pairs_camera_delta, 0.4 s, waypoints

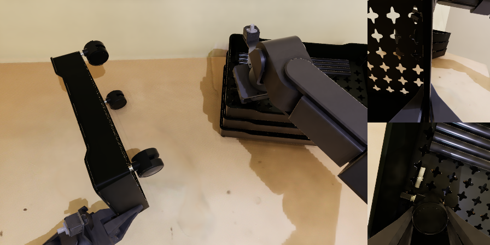R 147 -63 636, -3 24 97, 98 -20 8, 43. L -92 165 570, 82 -52 22, 55 67 -50, 4. Camera 692, -1 -43 -90

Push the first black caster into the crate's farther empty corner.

R: position x=+2 y=-10 z=-17 rotation rx=+2.2 ry=-0.5 rz=+0.2 grip=-43 | L: position x=+0 y=+0 z=+0 rotation rx=+0.1 ry=+0.0 rz=+0.0 grip=-4
